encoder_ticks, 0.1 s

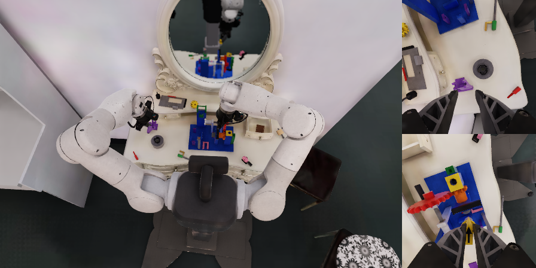R joints 49 -69 -50 -99 -84 -49 -37, 397 -53 230, 0 12 -99, -94 33 4, 10. L joints -79 -59 96 -113 -52 -9 -41, 388 291 235, 20 -12 -97, -94 27 -23, 26. Camera -199 12 1242, 47 2 -88, 6 -100 1
2601,1259,1481,921,1095,1489,1630,10,1154,1376,3144,759,1462,1950,1582,26

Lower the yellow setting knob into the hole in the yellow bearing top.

2618,1235,1436,925,1058,1539,1589,0,1165,1365,3136,752,1465,1964,1589,26
